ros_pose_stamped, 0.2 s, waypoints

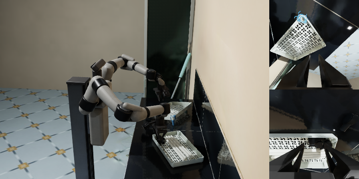R 432 -55 61, 0 -1 -100, -41 91 -1, 61. L 424 295 173, 3 13 -99, -89 -44 -8, 25. Base. Camera 497 -1553 925, -14 93 -34, 99 15 0
right_pose: {position: {x: 0.4323, y: -0.0551, z: 0.0605}, orientation: {x: 0.209, y: -0.978, z: 0.004, w: 0.002}}
right_gripper: {position: 0.0608}
left_pose: {position: {x: 0.4245, y: 0.2948, z: 0.1734}, orientation: {x: -0.849, y: 0.523, z: 0.024, w: 0.064}}
left_gripper: {position: 0.0250}
base: {forward: 0.0000, left: 0.0000, turn_left: 0.000}

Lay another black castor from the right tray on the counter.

right_pose: {position: {x: 0.4338, y: -0.0554, z: 0.0596}, orientation: {x: 0.210, y: -0.978, z: 0.006, w: -0.002}}
right_gripper: {position: 0.0614}
left_pose: {position: {x: 0.4242, y: 0.2948, z: 0.1733}, orientation: {x: -0.850, y: 0.523, z: 0.024, w: 0.064}}
left_gripper: {position: 0.0252}
base: {forward: -0.0001, left: 0.0000, turn_left: 0.000}
